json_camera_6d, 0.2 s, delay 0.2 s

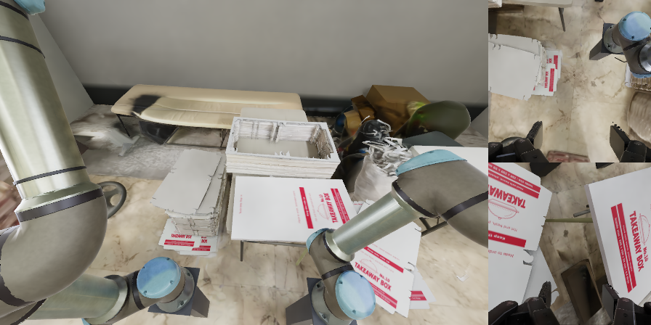R 768 230 876, -49 40 78, -77 -61 -17, 60. L -523 -94 468, -2 69 72, 0 72 -69, 75. Camera 912, 2 -69 -72
{"right": {"position": [0.768, 0.230, 0.876], "rotation": [-0.407, 0.681, -0.609, -0.774, -0.611, -0.166], "gripper": 0.060}, "left": {"position": [-0.523, -0.094, 0.468], "rotation": [1.000, 0.015, 0.010, -0.004, 0.725, -0.689], "gripper": 0.075}}

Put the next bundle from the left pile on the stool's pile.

{"right": {"position": [0.687, 0.165, 0.836], "rotation": [-0.366, 0.688, -0.627, -0.810, -0.567, -0.149], "gripper": 0.060}, "left": {"position": [-0.523, -0.094, 0.468], "rotation": [1.000, 0.015, 0.010, -0.004, 0.725, -0.688], "gripper": 0.075}}
